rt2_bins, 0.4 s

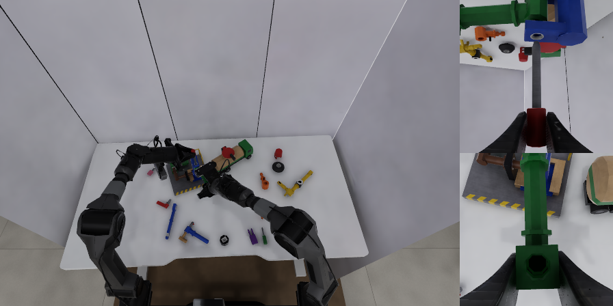R 363 61 140, 43 31 -85, 59 -81 0, 28. L 445 135 247, 41 -74 -52, 88 48 1, 15. Camera -105 -28 1071, 56 1 -83, 2 -100 -1

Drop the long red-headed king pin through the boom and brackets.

0 128 128 128 128 128 128 255 129 127 125 131 129 127 255
